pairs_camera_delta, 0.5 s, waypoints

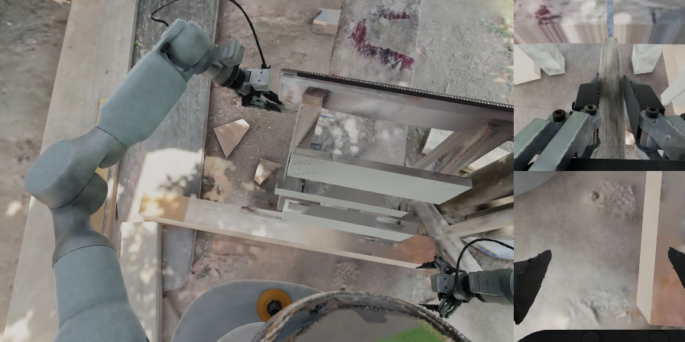R 443 317 913, -41 29 87, 10 -93 36, 92. L 60 -170 879, 70 31 64, -22 95 -22, 19. Camera 1233, 0 -36 -93

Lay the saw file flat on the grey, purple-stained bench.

R: grip=+1 | L: position x=+148 y=+20 z=+7 rotation rx=+0.2 ry=-0.1 rz=+0.2 grip=-19
